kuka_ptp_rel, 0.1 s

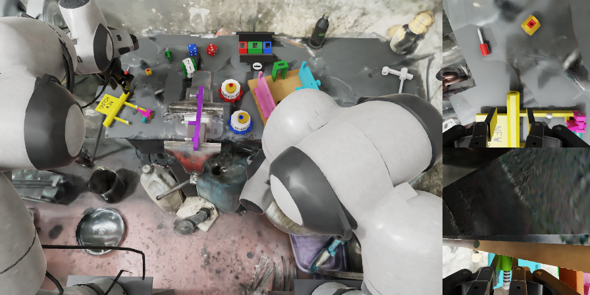R joints 36 36 -7 -139 -120 112 -4, 539 -244 30, 84 -46 -28, 48 88 -1, 18. L joints -8 34 11 -106 -9 139 30, 645 331 61, 0 -1 -100, -38 -92 1, 41. Camera 72 -2 922, 39 0 -92, 2 -100 1

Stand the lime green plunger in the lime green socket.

R: GRIP(3.2)
L: GRIP(40.8)
